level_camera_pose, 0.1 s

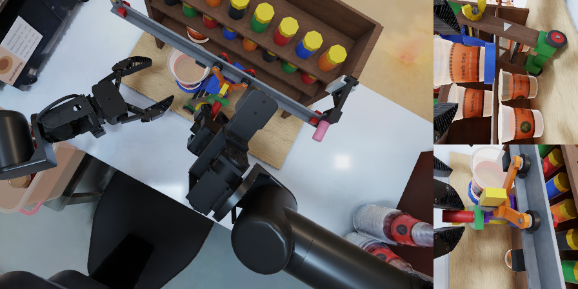R 45 595 117, 4 84 55, 85 26 -46, 23. L -67 646 207, 83 23 51, -52 2 85, 91. Camera 840, 9 99 9, 100 -9 0
R511649279504584555585526454023 L483661302583523551448502585091

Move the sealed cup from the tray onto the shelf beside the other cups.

R517649276504584554585526453022 L489662299587520546453502588091
